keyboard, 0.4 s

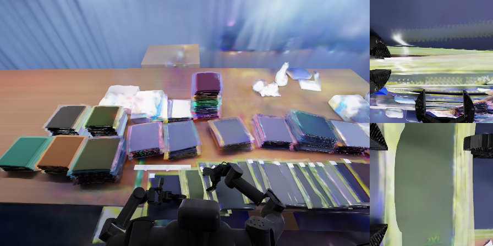R 115 1237 489, -51 86 -7, -14 -1 99, 105. L -38 1230 380, 91 42 5, 42 -91 2, 15. Camera 1266, -2 74 67, 100 3 0

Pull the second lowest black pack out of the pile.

R> a5 r20 s4 x1 L> x15
